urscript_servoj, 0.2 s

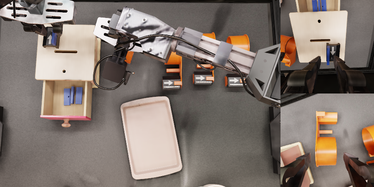R joints -24 39 -30 -10 75 -95, 258 23 103, 18 1 -98, -29 -95 -7, 62. L joints 44 2 9 1 78 -42, 254 204 175, 0 0 -100, 5 100 0, 28. Camera 0 3 833, 16 -2 -99, 0 -100 2
servoj([-0.4121, 0.6773, -0.5226, -0.1753, 1.3146, -1.6558]) # right
rq_move(4) # right
servoj([0.7759, 0.0431, 0.1598, 0.0124, 1.3653, -0.7347]) # left
rq_move(143) # left

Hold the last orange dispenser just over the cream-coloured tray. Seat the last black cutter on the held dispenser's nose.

servoj([-0.4221, 0.6883, -0.4997, -0.1747, 1.2711, -1.6500]) # right
rq_move(0) # right
rq_move(139) # left
